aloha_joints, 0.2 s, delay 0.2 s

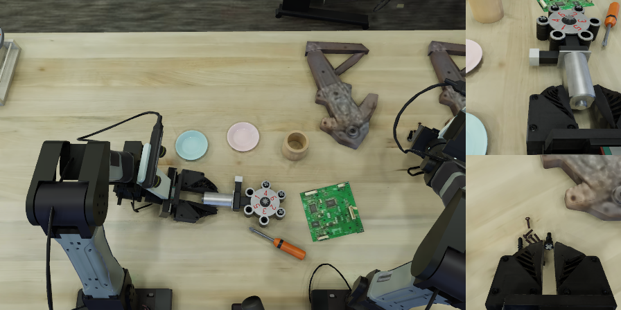R joints -29 95 46 3 0 0, 377 -456 34, 61 -33 -72, -48 -88 0, 12. L joints -1 114 42 -31 72 103, 229 65 14, -8 -95 -30, -100 8 1, 29. Camera -14 7 893, 38 1 -93, 1 -100 -1
[-0.012, 1.996, 0.734, -0.539, 1.259, 1.805, 0.31, -0.505, 1.650, 0.799, 0.049, -0.004, 0.000, 0.13]

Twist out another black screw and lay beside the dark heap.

[-0.012, 1.996, 0.734, -0.539, 1.259, 1.805, 0.00, -0.502, 1.656, 0.791, 0.068, 0.002, -0.002, 0.07]
